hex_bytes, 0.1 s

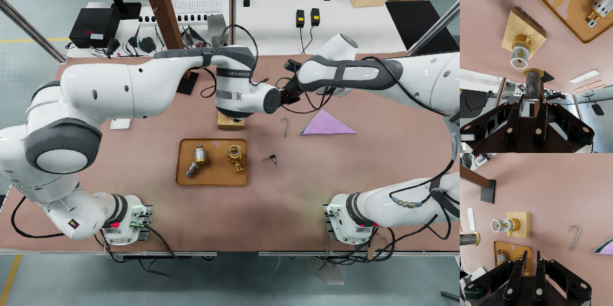R 206 711 504, -40 92 -1, 91 40 1, 23. L -37 639 535, -44 62 65, -83 -2 -55, 35. Camera 935, -1 94 35, 100 1 0

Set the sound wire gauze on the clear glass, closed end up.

800800800800800800BE98007A681082579E801FF7
